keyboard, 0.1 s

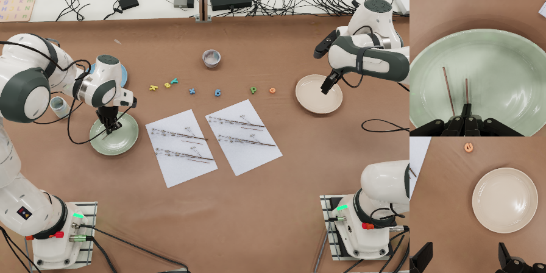R 447 930 662, 0 100 0, 69 0 72, 88. L -398 1128 583, -21 94 -27, 76 -2 -65, 1. Camera 1154, -1 90 44, 100 1 0

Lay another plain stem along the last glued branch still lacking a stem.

L> d12 r12 s1 q2 x1
